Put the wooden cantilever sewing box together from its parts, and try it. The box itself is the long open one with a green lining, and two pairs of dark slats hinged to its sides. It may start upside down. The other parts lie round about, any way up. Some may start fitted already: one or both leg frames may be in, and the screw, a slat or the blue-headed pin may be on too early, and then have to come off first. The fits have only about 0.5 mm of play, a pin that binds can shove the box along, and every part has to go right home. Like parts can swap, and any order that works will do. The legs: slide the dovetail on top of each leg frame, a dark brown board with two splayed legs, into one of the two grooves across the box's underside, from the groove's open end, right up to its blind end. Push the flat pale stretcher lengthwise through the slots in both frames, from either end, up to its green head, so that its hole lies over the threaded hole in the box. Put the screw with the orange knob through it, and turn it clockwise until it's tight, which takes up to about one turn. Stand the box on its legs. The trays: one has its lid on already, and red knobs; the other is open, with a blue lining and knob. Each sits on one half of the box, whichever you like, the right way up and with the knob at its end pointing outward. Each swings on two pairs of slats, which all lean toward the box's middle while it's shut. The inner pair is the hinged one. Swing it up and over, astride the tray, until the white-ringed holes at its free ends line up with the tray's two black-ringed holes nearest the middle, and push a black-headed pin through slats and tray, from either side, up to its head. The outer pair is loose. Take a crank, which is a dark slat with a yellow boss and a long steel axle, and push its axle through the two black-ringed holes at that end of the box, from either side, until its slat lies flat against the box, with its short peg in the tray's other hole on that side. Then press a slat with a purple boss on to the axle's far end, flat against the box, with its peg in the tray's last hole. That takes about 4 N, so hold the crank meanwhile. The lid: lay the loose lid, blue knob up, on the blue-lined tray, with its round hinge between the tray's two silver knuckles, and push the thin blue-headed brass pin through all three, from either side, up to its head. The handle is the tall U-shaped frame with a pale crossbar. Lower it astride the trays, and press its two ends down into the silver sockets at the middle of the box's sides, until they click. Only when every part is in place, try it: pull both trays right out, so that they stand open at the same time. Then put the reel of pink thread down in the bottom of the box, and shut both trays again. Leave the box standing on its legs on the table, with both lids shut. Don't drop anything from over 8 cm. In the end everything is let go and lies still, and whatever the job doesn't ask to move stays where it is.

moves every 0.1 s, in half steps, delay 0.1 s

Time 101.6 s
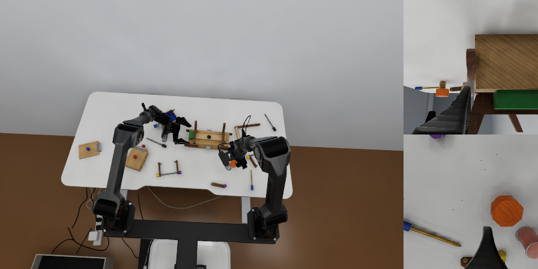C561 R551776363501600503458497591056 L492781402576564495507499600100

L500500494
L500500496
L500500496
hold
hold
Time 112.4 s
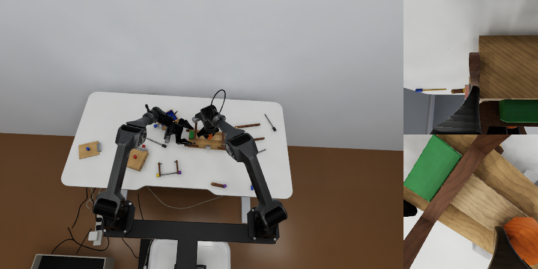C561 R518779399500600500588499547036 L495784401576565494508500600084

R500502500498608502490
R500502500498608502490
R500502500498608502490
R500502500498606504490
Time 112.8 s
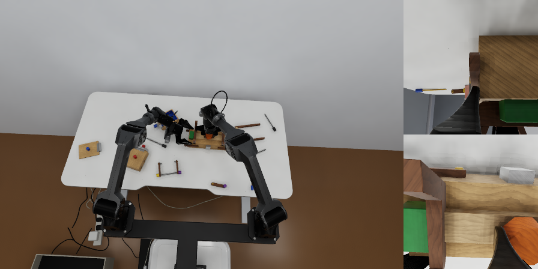C561 R518779399501600500599499490036 L495784401576565494508500600084

R500502500498606504490
R498502500498606504490
R498502500498606502490
R498502500498606502490
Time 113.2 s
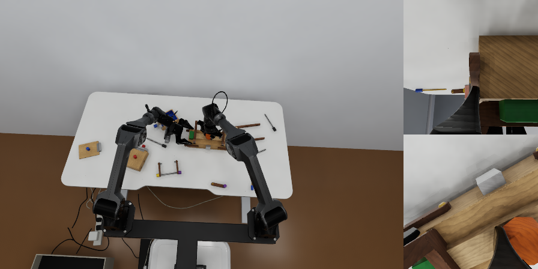C561 R518779399500600500577500436036 L495784401576565494508500600084

R498502500498606502490
R498502500498606504490
R498502500498574502490
R500500500500540502490
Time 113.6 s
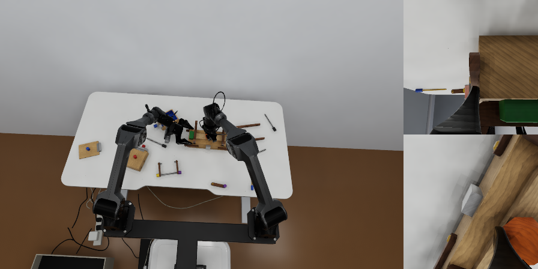C561 R518780399500600500530500405036 L495784401576565494508500600084

R500500498500512502490
hold
hold
hold
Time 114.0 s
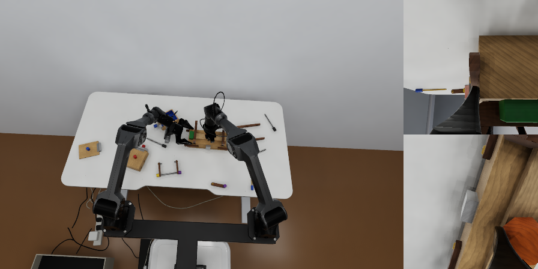C561 R518780399500600500520500402036 L495784401576565494508500600084

hold
hold
hold
hold
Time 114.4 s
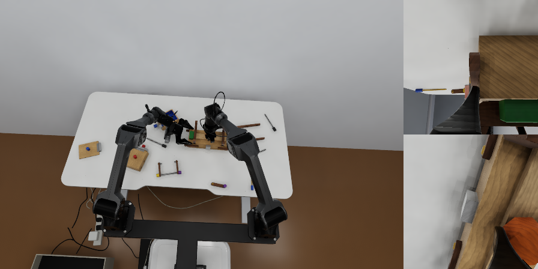C561 R518780399500600500519500402036 L495784401576565494508500600084

R500500500498500498525
R500500500500500498525
R498500502500500500521
R500498502
hold
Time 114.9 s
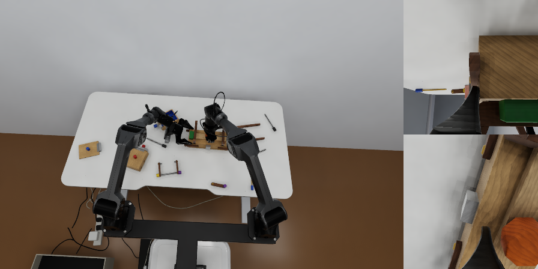C561 R518780399499600500519500402059 L495784401576565494508500600084

hold
hold
R502498500502474498500
R502498498502448498500
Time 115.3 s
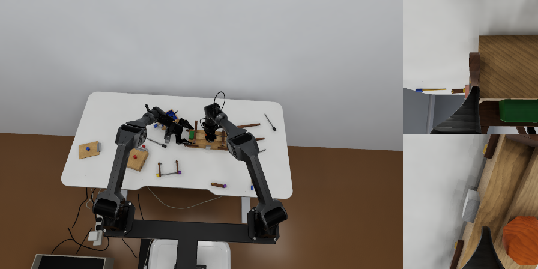C561 R517780399499600501520501402059 L495784401576565494508500600084

R502500498504408498500
R502500500506382498500
R500498498506366498500
R500496500508362498500
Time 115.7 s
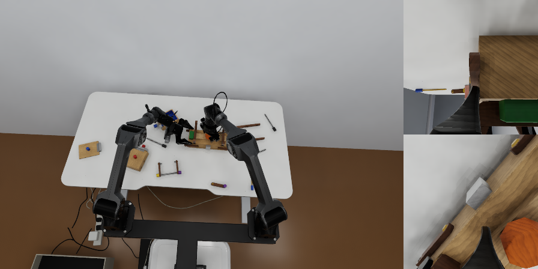C561 R518780398498600501569502428059 L495784401576565494508500600084

R500494504510360497500
R500494506510360497500
R500494508510360497500
R500494508510360497500
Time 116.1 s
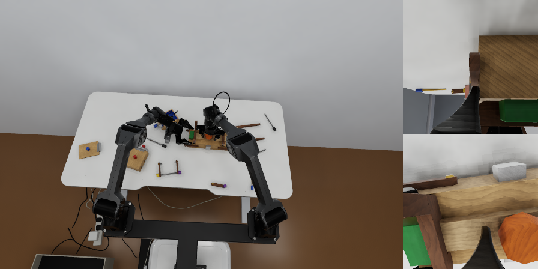C561 R518780397497600500599503486059 L495784401576565494508500600084

R500494508510358495500
R500494508510358495500
R498494508510358497500
R498492508508360498500
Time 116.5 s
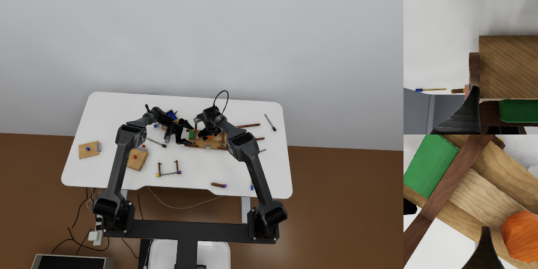C561 R519780397496600499581503559059 L495784401576565494508500600084

R498492508508360498500
R500492508508360496500
R500492508510360495500
R500492508510360495500
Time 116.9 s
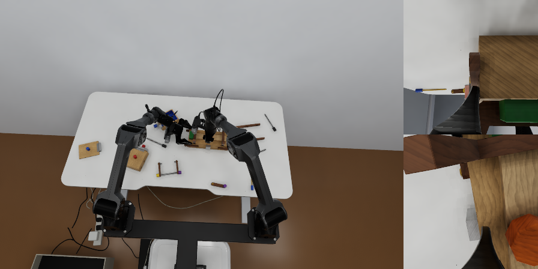C561 R518780397497600497507503600059 L495784401576565494508500600084

R500492508510360495500
R502492508508360496500
R502492508508378496500
R502492508508394496500
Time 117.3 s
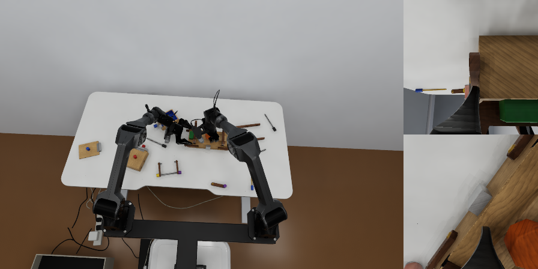C561 R518780397499600497436502577059 L495784401576565494508500600084

R502492508506436498500
R502492508506466498500
R504492508504488500500
R502492508504496500500
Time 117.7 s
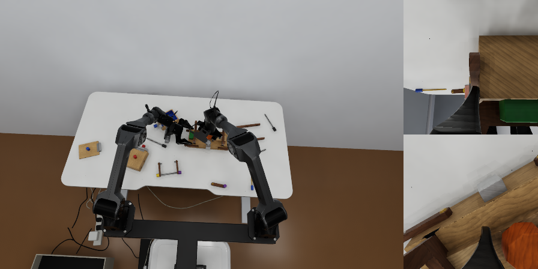C561 R517780398500600498418501558059 L495784401576565494508500600084

R502492508
R502492508
R502494508
R502496506
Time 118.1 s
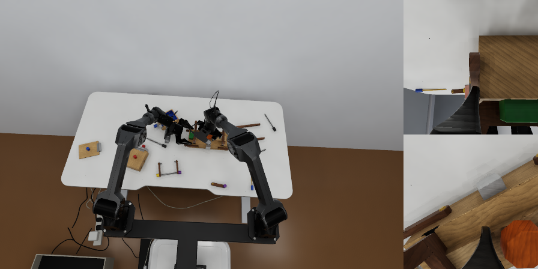C561 R517779398500600499418501557059 L495784401576565494508500600084

hold
hold
hold
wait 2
R500500498500500500460
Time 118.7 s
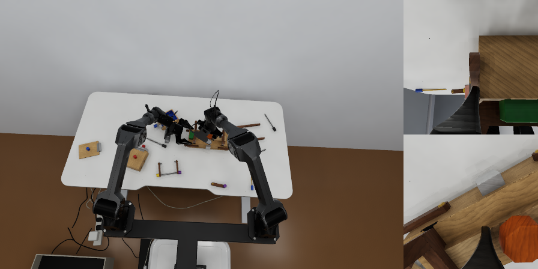C561 R518779399500600500418500557059 L495784401576565494508500600084

R500500498500500500460
R500502500500500500460
R500500500500500500465
R500500500500500500466
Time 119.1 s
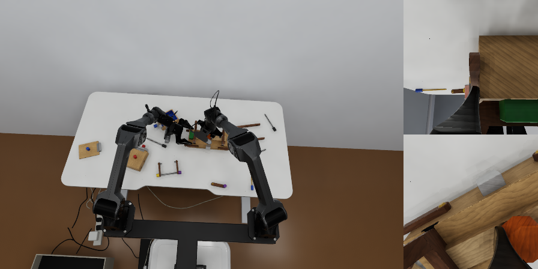C561 R518779399500600500418500557035 L495784401576565494508500600084

R500500500500500500465
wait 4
R502502502500530500490
R502504502500558500490
R502504502500584502490
R502504500500592502490
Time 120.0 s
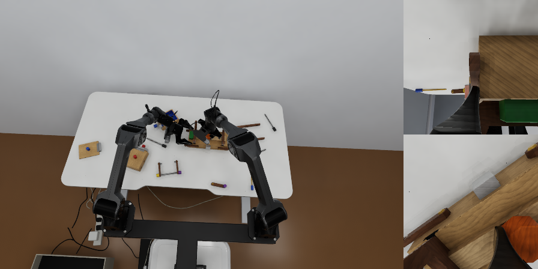C561 R518779399500600500433500574035 L495784401576565494508500600084

R502504500500594500490
R502504500498594500490
R502504500498594500490
R500504500498596500490
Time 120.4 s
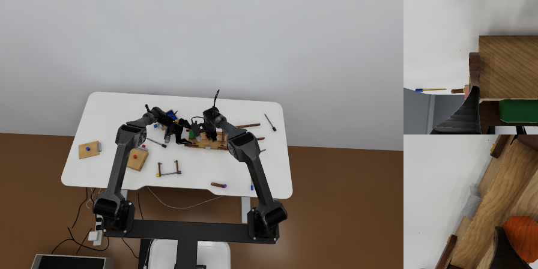C561 R518779399500600501472499596035 L495784401576565494508500600084

R500504500498596500490
R500504500498594500490
R500504498498594500490
R500504498498594502490
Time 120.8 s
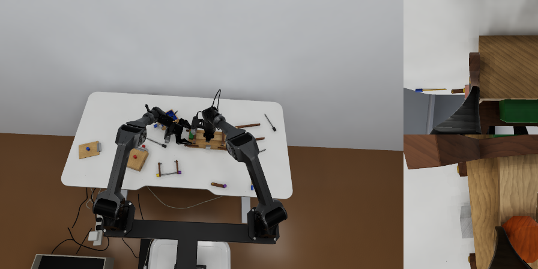C561 R518779399500600500524500597035 L495784401576565494508500600084

R500504498498596502490
R500504498498598502490
R500504498498600502490
R500500500500500500490
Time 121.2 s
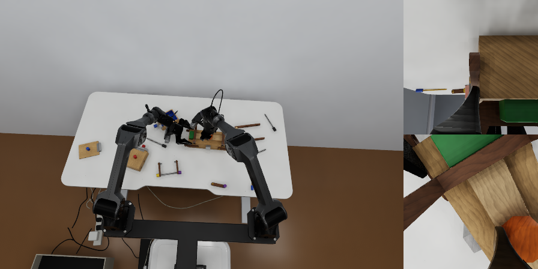C561 R518779398502600500564499577036 L496784400576564494510498600084

R500500500500500500490
hold
hold
hold
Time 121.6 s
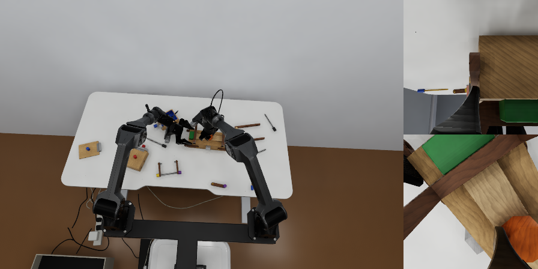C561 R518779398502600500566499575036 L496784400576564493510499600084

R498500500500498500520 L498500502498498500517
R498500500500498500520 L498500502498498500517
R498500500500498500517 L498500502500500500511
hold
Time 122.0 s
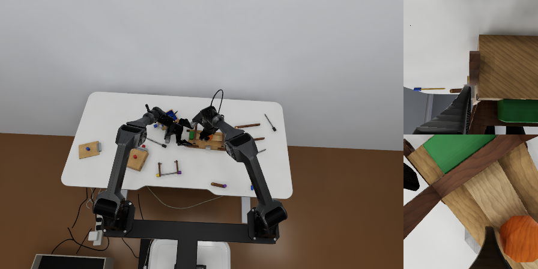C561 R518779398502600500565499576054 L496784401576565494506501600100

L500500498504504500500
L500498498504504500500
hold
hold
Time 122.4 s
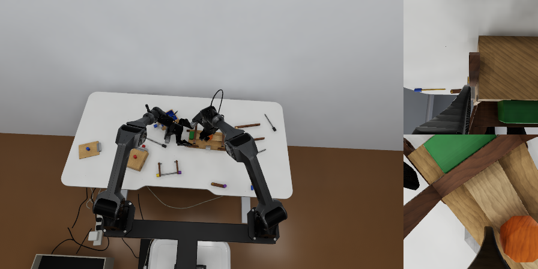C561 R518779398502600500565499576054 L496784401576565494507500600100

hold
hold
hold
R500486500 L488490501
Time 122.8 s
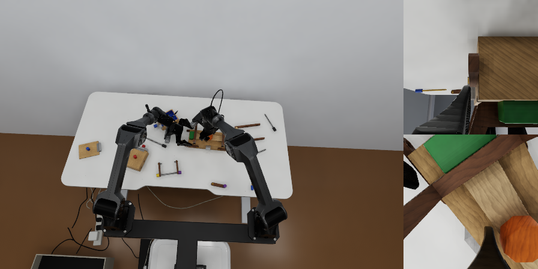C561 R518779398502600500565499576054 L496784401576565494508500600100

R500472500 L476480501
R504442498500504500500 L458454500510508499500
R508416496500506500500 L442430503520516501500
R533394474502514502500 L454414499542536502500
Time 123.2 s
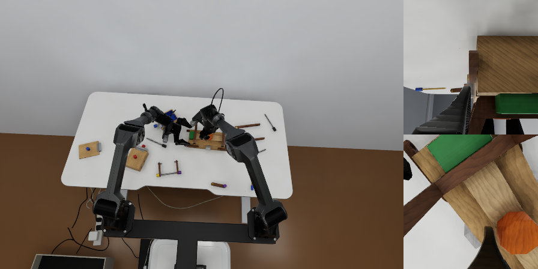C561 R518775398501600500565499576054 L492781401576565495508498600100

R555386453502522502500 L470410494558552505500
R590410431500528500500 L487414489570562506500
R612438422502532500500 L497418486572566506500
R625468415502534502500 L509424487575568508500
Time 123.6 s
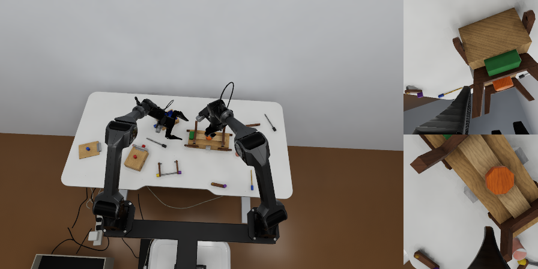C561 R527757391501600501573498569054 L486766402574567497532468589100

R629484412504534502500 L516428491575568508500
R629494412506532502500 L529438490575570510500
R627498413506532502500 L541444490573572508500
R627500413506532502500 L555460489571574508500
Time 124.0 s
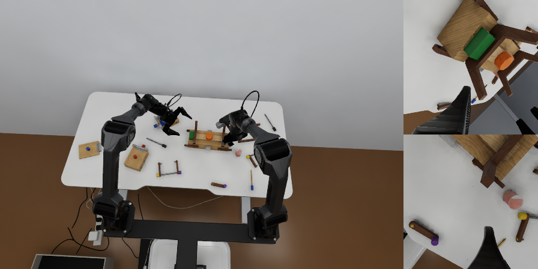C561 R549753376502600502584497554054 L488755400572570497561440552100

R627502413506532502500 L563470488569574508500
R616502419506528502500 L568482492569574508500
R604502426504524502500 L572486496571576508500
R577502444504518502500 L574488502570576506500
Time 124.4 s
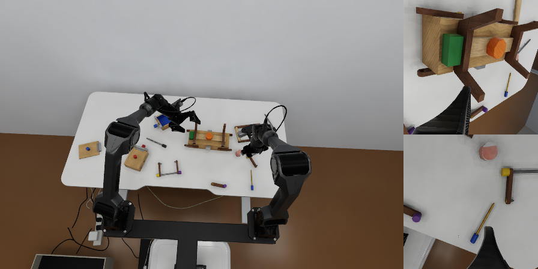C561 R570752362502600505592496538054 L497752397568573493573432501100

R558504457502514502500 L576490502570578506500
R531504474502508502500 L576504500568578506500
R513504487 L574518498566578506500
R502502494 L568538498565578508500
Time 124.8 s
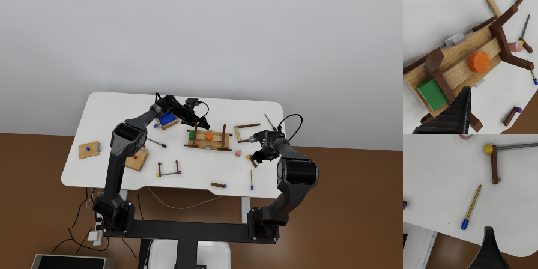C561 R579752356503600506595496531054 L510752397563577493560445441100

R500502494 L562550502565578508500
R498502494 L548568505565578510500
R498502494 L537578508563580512500
R498502494 L523578509557574513500
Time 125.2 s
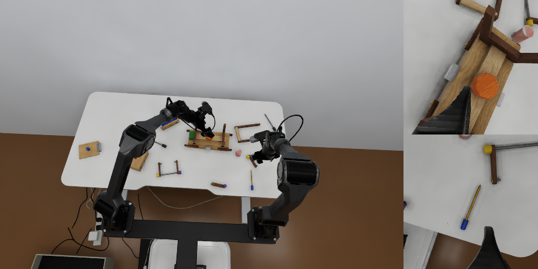C561 R579752356502600506595496531054 L516761397558581492532469411100

R500502496 L515574509553568513500
L510556507541554510500
L510542507532542506500
L510522505520526503500
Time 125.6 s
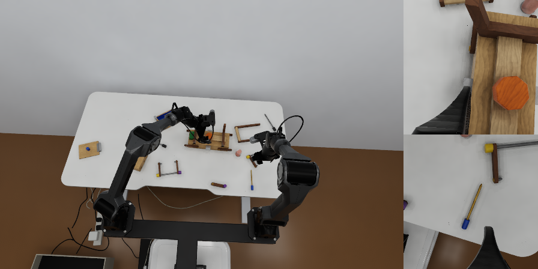C561 R579753355502600506595496531054 L517773397551586493499493400100

L510508505512514501500
L510502503506506502500
L510500503
L508500500
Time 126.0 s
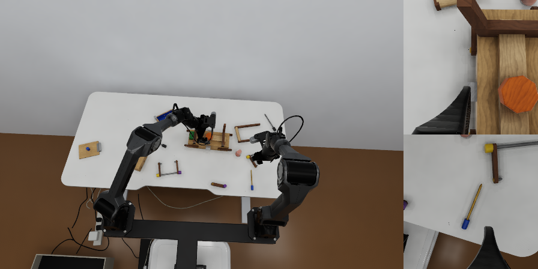C561 R579753355502600506595496531054 L517774398550586494491499400100

L508502498
L508502498
L504502500
hold
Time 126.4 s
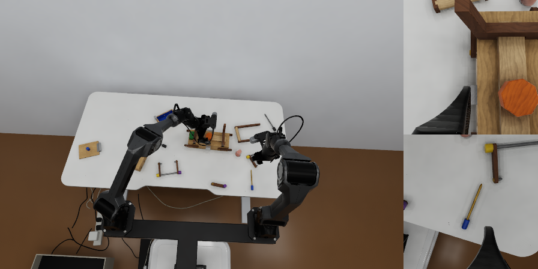C561 R579753355502600506595496531054 L518775398550587494489500401100

hold
hold
L506508502
L510516501
L520532501
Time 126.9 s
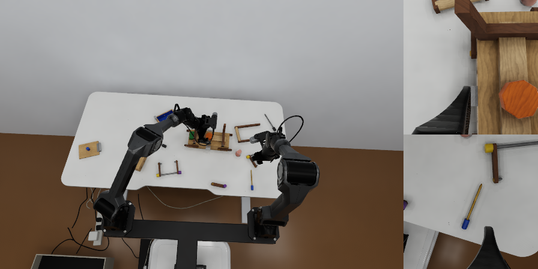C561 R579753355502600506595496531054 L519775398549587494489500401100

L526546499
L530550496
L530550496
L526540497
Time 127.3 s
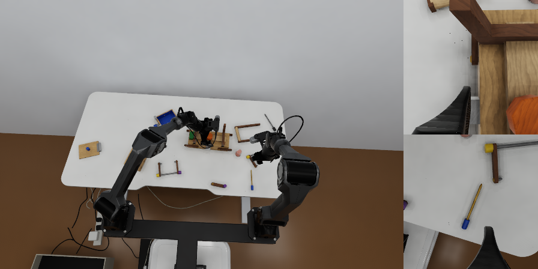C561 R579753355502600506595496531054 L523783398549587494489500401100

L522530499
L512516501
L506506502
hold
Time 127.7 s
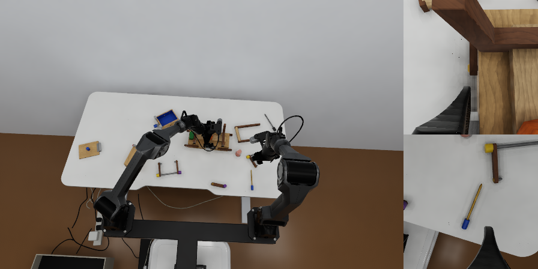C561 R579753355502600506595496531054 L526788397549587494489499401100

hold
hold
L502498502500500498460
L500498502500500498460
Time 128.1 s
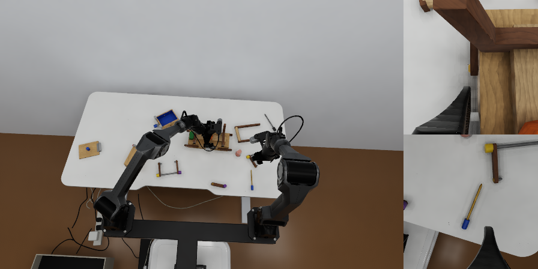C561 R579753355502600506595496531054 L526788398549587494489500401093

L500498500500500500460
L500498500500498500460
L500498500500498498460
L500500500500500500460
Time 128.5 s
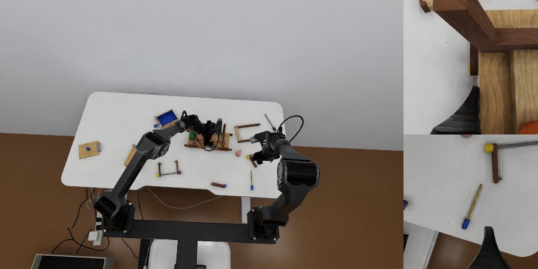C561 R579753355502600506595496531054 L526788398549587494489500401084

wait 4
L500484500
L500468500
L492444492484486497490
L485420487470474496490
L477408485452458493490
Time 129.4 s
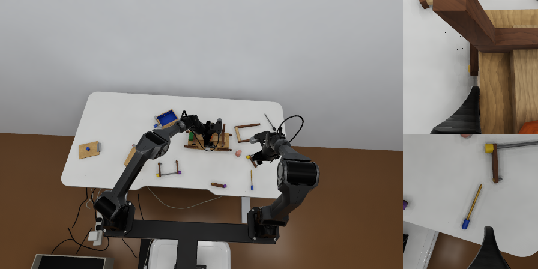C561 R579753355502600506595496531054 L525787396549587493494495400084

L475402487439448489490
R490498503506492498500 L475402491435440486490
R482496505510484495500 L478408493433438484490
R462492508522468493509 L475416489431436484490
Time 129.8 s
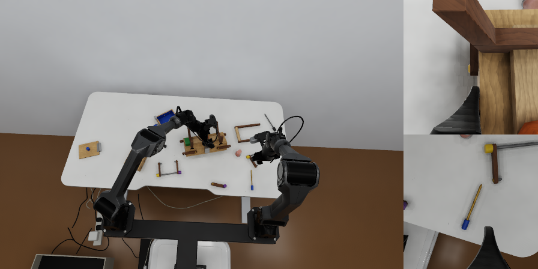C561 R579752355502600508595496532054 L519781392553582480523463410084

R449488513529454490509 L477420485431438484490
R431484516541440490512 L479420481429438484490
R419480521548432491508 L481418481429438482490
R405476523552428497515 L481418483429438482490
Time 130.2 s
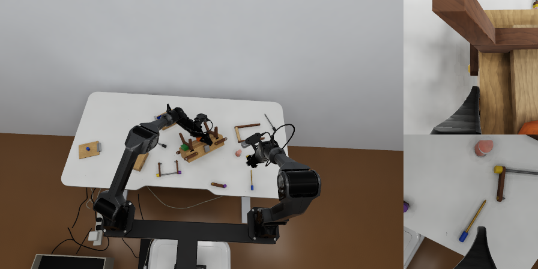C561 R568750356501596528582483555069 L513776388566570473552431450084

R399472526554426501512 L481416483429440480490
R387470526554426507514 L483416481427440480490
R381468527555426511509 L483416481427440478490
R369464525553426517515 L483416479427438478490
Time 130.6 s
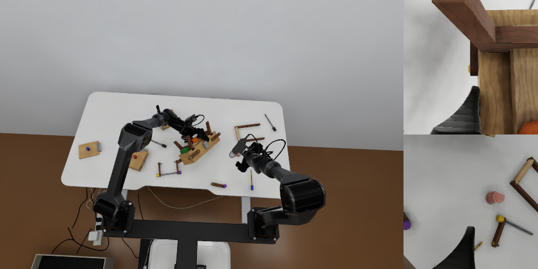C561 R552747359483584552556465575088 L508771385578558477560420501084

R359462524550426525511 L483414479427438476490
R347464519542428536506 L483414481427438476490
R343464515536428542500 L481416485429438476490
R356466510529436544500 L483418489435444478490
